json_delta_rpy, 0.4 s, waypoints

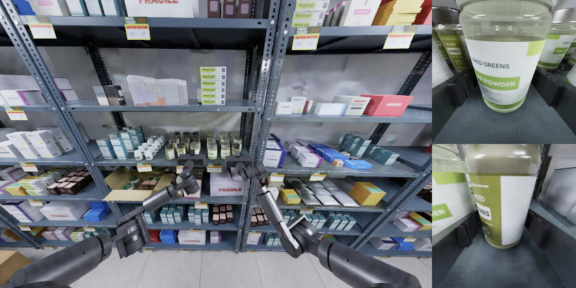R 814 -142 32, 98 -1 -17, -1 -100 1, 55. L 821 156 39, 98 0 -18, 0 -100 0, 65. Base. Camera 52 0 496, 89 0 -45, 0 -100 0

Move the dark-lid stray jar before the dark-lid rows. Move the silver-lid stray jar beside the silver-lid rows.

{"right": {"position": {"x": 0.2, "y": -0.7, "z": 12.1}, "grip": 0.50}, "left": {"position": {"x": 0.0, "y": -0.3, "z": 12.0}, "grip": 0.61}}
